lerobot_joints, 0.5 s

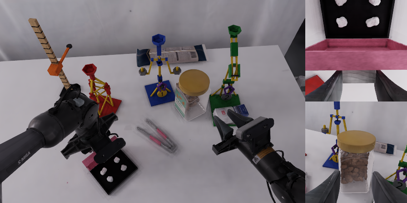R joints 18 82 -13 -14 -55 7, 322 -173 165, 90 40 -18, 41 -91 0, 37. L joints -30 95 -63 9 58 105, 295 178 104, 12 10 -99, -65 76 0, 34. Camera 3 5 707, 58 1 -82, -4 -100 -4
{"right_j1.pos": 17.5, "right_j2.pos": 82.2, "right_j3.pos": -12.9, "right_j4.pos": -14.5, "right_j5.pos": -54.8, "right_j6.pos": 6.9, "right_grip.pos": 35, "left_j1.pos": -29.9, "left_j2.pos": 94.6, "left_j3.pos": -62.9, "left_j4.pos": 8.6, "left_j5.pos": 58.2, "left_j6.pos": 104.6, "left_grip.pos": 32}

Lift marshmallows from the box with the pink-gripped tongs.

{"right_j1.pos": 17.5, "right_j2.pos": 82.2, "right_j3.pos": -12.9, "right_j4.pos": -14.5, "right_j5.pos": -54.8, "right_j6.pos": 6.9, "right_grip.pos": 35, "left_j1.pos": -29.5, "left_j2.pos": 94.7, "left_j3.pos": -63.3, "left_j4.pos": 7.9, "left_j5.pos": 58.6, "left_j6.pos": 104.6, "left_grip.pos": 46}
